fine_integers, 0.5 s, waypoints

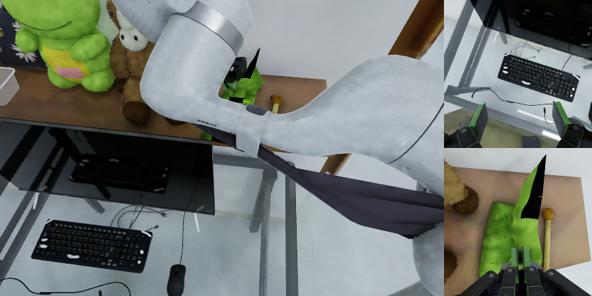R 540 -141 120, 29 -46 -84, -37 -86 34, 9. L 353 442 -5, 47 -1 -88, 0 -100 1, 88. Camera 69 -15 557, 56 -13 -82, -22 -97 0
53987,-14140,12027,26324,-4353,5181,874,35280,44244,-482,30376,65,7670,8759

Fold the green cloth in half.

55564,-12872,11167,25938,-4625,5297,0,35280,44245,-479,30376,65,7671,8760
